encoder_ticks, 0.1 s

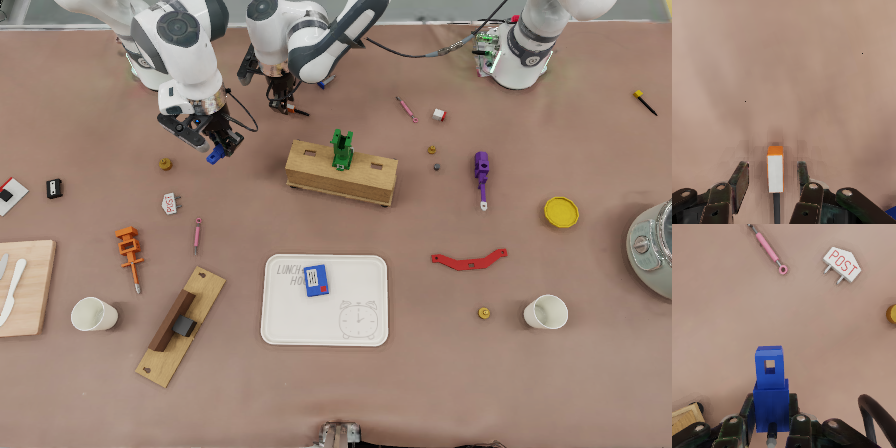R joints 28 -12 10 -150 -5 141 76, 345 -270 163, 7 -4 -100, -54 -84 0, 26. L joints -70 43 -11 -92 8 134 24, 130 -145 29, -2 1 -100, -95 30 2, 40. Camera 852 20 1050, -33 -2 -94, -1 100 -2
2371,1911,2158,341,1990,3648,2917,26,1246,2540,1927,999,2143,3570,2323,40

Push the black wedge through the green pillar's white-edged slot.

2371,1911,2158,341,1990,3648,2917,0,1233,2539,1938,997,2155,3580,2308,40
